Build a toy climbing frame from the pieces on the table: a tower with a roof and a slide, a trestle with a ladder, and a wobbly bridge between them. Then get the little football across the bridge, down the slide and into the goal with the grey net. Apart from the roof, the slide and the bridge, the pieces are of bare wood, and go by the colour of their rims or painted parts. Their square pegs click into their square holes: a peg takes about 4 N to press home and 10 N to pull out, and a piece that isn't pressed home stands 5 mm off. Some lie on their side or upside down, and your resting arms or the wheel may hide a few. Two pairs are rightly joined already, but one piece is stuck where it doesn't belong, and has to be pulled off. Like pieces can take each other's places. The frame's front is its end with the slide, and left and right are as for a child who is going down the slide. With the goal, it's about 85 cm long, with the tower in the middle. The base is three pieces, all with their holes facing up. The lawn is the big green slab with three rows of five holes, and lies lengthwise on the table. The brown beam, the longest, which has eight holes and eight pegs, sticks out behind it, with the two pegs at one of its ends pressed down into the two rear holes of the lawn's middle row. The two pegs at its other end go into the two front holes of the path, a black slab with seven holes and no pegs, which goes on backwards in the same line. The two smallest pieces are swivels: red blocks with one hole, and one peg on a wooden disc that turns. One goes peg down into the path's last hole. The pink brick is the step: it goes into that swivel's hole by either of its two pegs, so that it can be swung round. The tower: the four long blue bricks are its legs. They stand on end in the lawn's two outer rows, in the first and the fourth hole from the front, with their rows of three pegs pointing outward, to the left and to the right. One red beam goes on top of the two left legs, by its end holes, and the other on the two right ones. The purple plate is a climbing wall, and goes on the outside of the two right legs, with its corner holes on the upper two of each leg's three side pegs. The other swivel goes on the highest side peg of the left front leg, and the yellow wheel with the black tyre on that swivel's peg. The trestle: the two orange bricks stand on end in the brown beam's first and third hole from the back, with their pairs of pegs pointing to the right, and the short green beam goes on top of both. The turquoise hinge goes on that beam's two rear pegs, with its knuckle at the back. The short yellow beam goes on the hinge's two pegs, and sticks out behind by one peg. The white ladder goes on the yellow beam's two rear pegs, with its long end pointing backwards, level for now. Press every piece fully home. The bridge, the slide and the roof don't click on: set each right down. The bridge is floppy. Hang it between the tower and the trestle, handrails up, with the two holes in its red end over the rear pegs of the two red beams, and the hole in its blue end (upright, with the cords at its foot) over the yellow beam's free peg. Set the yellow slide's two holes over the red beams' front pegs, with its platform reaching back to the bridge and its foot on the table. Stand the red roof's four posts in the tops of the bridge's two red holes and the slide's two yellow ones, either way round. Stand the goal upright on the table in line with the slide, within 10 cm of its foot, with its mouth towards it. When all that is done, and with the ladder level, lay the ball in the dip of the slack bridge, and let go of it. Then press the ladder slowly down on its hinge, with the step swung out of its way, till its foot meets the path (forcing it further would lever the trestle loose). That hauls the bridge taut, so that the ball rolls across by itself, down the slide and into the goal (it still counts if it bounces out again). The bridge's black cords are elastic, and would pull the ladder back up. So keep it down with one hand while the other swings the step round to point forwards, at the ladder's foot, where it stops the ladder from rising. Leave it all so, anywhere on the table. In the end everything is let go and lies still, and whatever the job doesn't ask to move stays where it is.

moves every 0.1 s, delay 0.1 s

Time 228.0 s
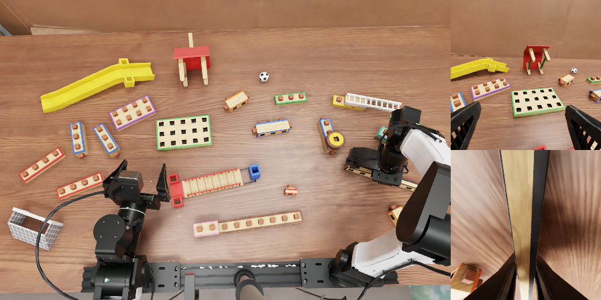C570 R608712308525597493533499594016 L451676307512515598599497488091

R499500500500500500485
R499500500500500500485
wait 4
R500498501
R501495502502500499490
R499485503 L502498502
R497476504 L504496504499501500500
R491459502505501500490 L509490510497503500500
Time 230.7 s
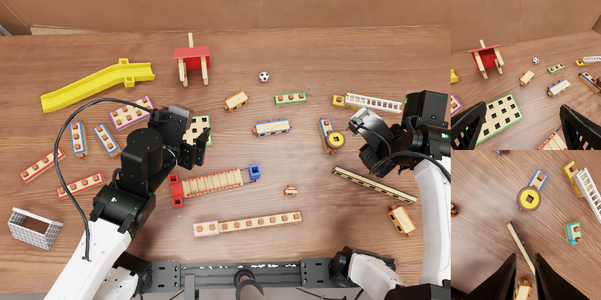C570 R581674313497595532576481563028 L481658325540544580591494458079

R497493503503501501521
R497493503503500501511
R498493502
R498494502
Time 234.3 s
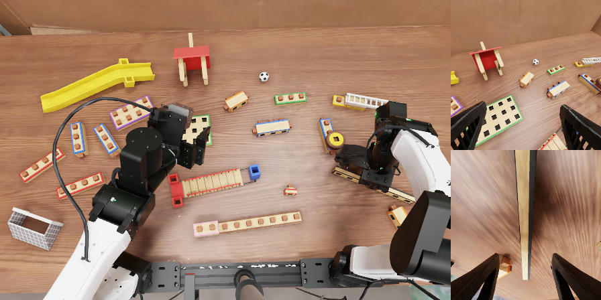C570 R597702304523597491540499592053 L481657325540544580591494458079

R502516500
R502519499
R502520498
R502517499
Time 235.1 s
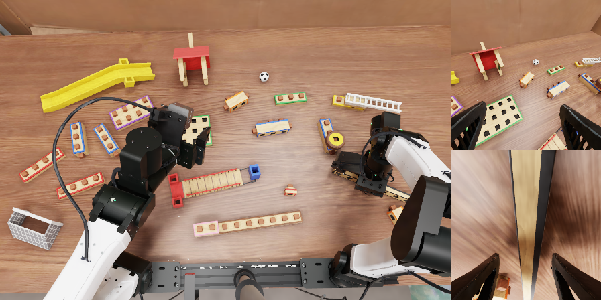C570 R598712303523597490540499592053 L481657325540544580591494458079

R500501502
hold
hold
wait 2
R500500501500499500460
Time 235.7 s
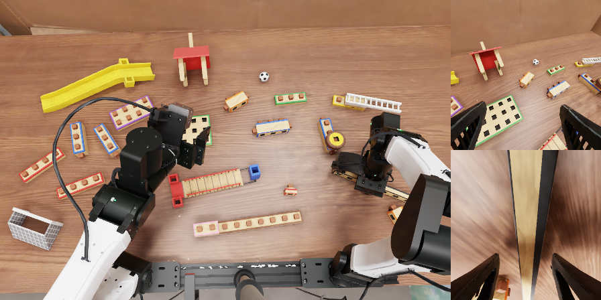C570 R598712303523597490540499592053 L481657325540544580591494458079

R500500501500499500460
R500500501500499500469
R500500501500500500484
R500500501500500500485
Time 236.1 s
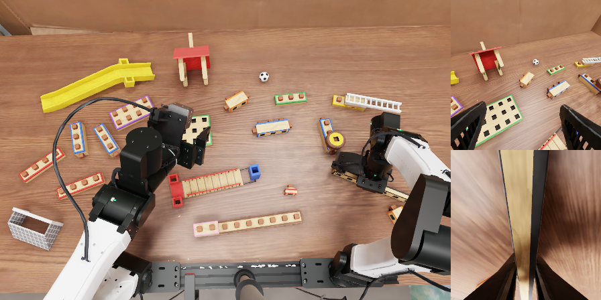C570 R598712303523597491540499592016 L481657325540544580591494458079

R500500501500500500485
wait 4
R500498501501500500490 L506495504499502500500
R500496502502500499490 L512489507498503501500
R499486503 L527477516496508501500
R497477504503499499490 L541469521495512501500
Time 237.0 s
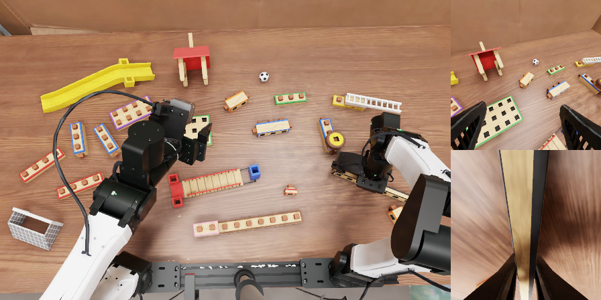C570 R598712303523597491540499592016 L482655327540547579590494457079

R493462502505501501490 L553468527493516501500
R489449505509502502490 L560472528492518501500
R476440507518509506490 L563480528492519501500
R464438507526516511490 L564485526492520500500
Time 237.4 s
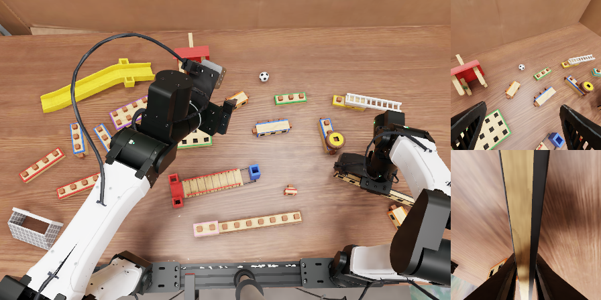C570 R596701299522597490541501591016 L500645340550557566583492444079

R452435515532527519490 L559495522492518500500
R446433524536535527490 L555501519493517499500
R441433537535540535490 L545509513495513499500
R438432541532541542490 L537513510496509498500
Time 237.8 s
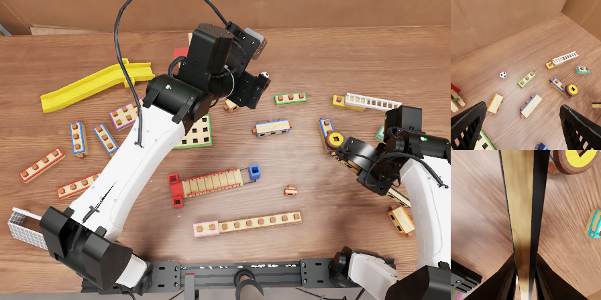C570 R583683304505598519566482573016 L517644349558562553573488433079

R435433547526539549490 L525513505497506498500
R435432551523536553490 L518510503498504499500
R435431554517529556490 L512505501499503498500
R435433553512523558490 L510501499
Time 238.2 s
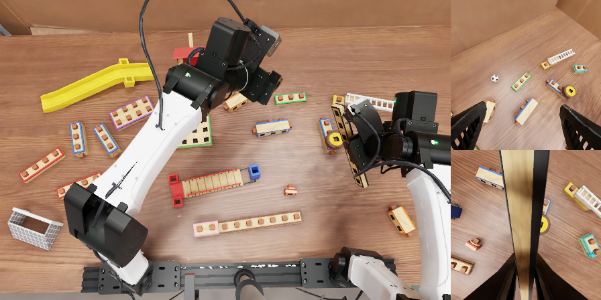C570 R569668319481587545589497545016 L521648351559564549571486431079

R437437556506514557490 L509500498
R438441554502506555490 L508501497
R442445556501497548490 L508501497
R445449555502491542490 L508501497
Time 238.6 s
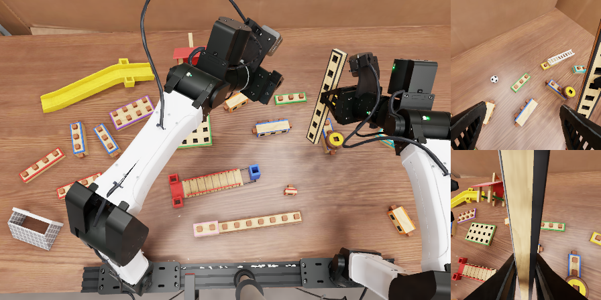C570 R551652345448559562585541533016 L522648352560563549571486431079

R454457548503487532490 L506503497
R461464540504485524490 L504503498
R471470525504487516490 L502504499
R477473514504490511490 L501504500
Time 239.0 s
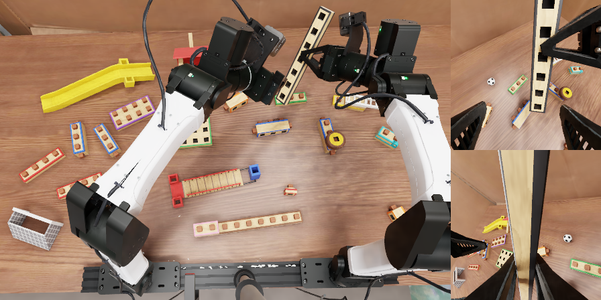C570 R541647364430542558569559541016 L524648351562562548569485430079

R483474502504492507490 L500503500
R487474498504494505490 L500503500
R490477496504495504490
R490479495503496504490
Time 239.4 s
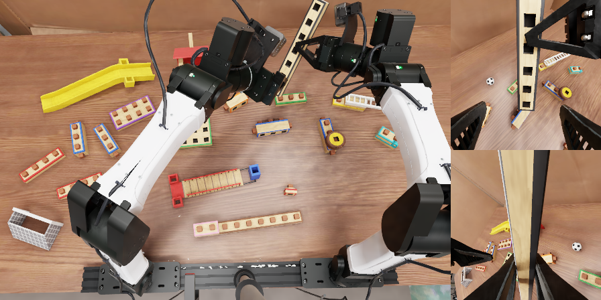C570 R539645366427539556566561544016 L524648351562562548569485430079

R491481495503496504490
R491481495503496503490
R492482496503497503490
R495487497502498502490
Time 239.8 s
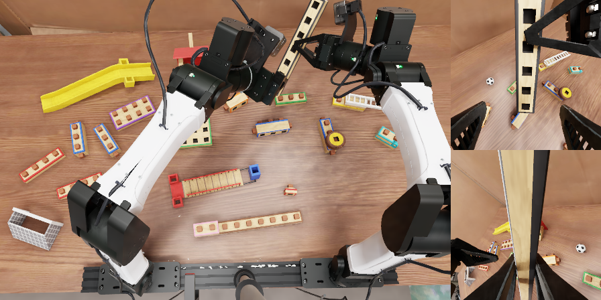C570 R538643365425537555564561546016 L524648351562562548569484430079

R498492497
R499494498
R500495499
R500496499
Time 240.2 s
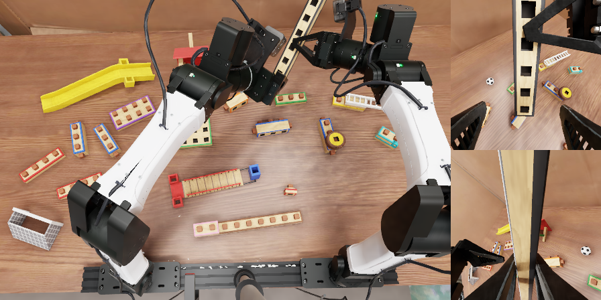C570 R537641365424536554562562547016 L524648351562562548569484430079

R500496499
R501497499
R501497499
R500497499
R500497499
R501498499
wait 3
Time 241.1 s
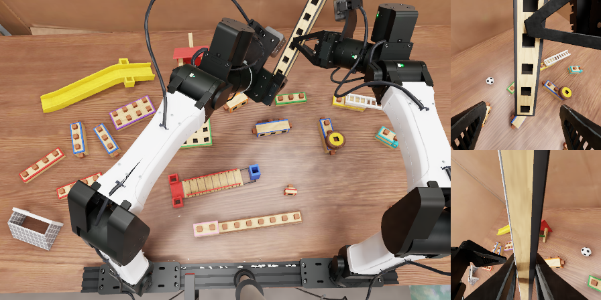C570 R537640365424535554562562547016 L524648351562562548569484430079

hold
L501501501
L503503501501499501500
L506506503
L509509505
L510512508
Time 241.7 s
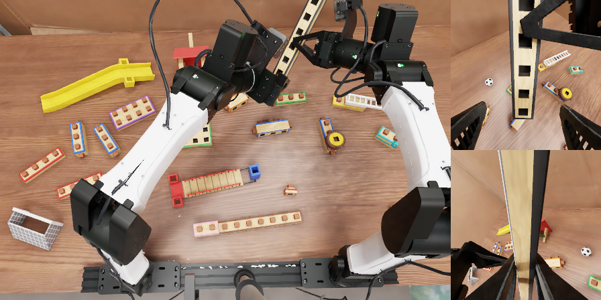C570 R537640365424535554562562547016 L526649351562562548569485429079

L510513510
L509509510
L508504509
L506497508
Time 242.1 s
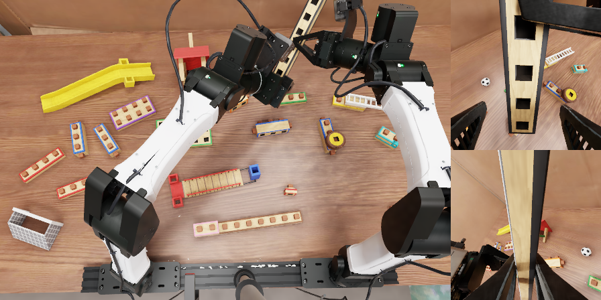C570 R537640365424535554562562547016 L529656353561564547570485430079

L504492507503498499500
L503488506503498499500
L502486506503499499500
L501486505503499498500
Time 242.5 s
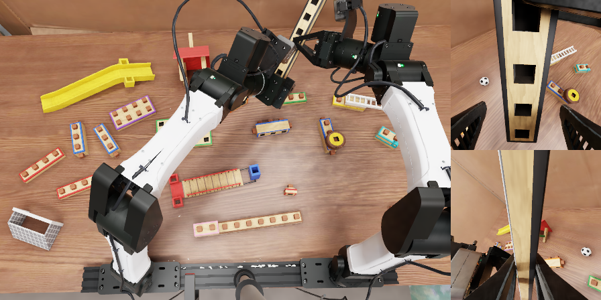C570 R537640365424535554562562547016 L531658354560565547570485430079

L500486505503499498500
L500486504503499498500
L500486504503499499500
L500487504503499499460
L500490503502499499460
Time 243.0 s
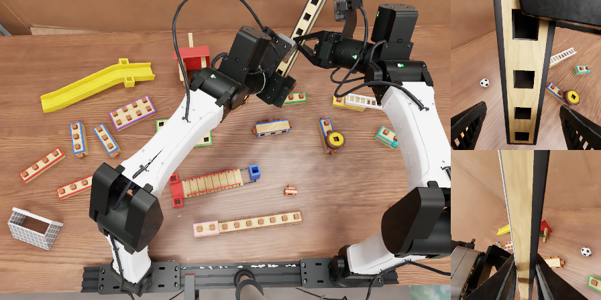C570 R537640365424535554562562548016 L531656355561563548570486430058

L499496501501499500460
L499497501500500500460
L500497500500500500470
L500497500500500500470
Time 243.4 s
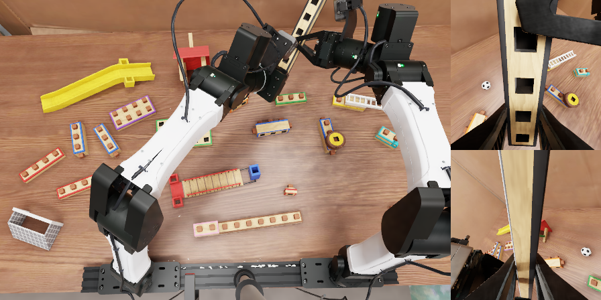C570 R537640365424535554562562548016 L531656355560563549570486430032

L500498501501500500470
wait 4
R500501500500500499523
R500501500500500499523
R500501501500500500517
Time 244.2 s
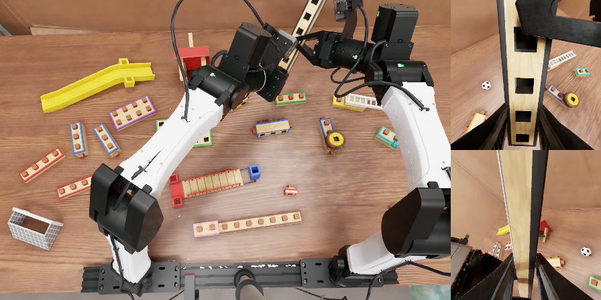C570 R537640364424536554563562548037 L531655355560563549571486431032

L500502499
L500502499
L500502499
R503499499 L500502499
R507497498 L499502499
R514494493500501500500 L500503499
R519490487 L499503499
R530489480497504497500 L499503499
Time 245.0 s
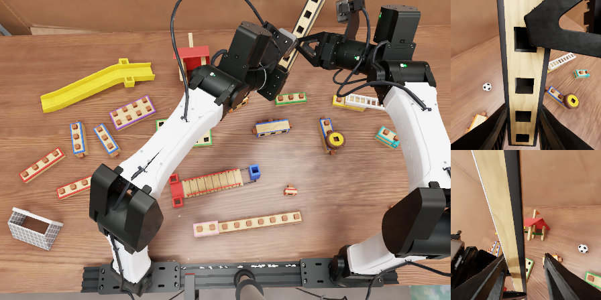C570 R539641364425537555564562545037 L531654356561562549571487430032

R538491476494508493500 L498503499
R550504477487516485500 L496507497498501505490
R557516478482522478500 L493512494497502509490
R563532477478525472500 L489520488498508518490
